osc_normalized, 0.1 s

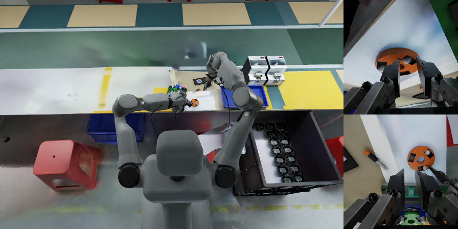R 641 -226 151, 4 18 -98, -97 23 0, 17. L 601 -138 26, 42 -42 -80, 69 72 -1, 21. Camera -160 26 1257, 47 -1 -88, -2 -100 0

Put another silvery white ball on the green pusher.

[0.000, 0.000, 0.000, 0.000, 0.000, 0.000, 0.66, 0.000, -0.007, 0.001, -0.005, 0.002, 0.001, 0.59]
